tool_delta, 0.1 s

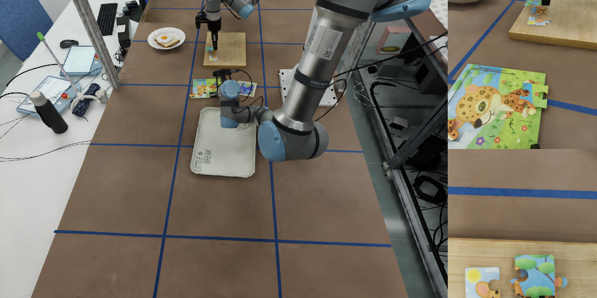R -61 932 1396, 0 100 0, -2 0 100, 11. L -29 965 1041, -16 72 68, 98 1 22, 0. Camera 984, -1 81 59, 100 1 0

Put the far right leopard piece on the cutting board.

R483574507500500499489 L497500500500499500500
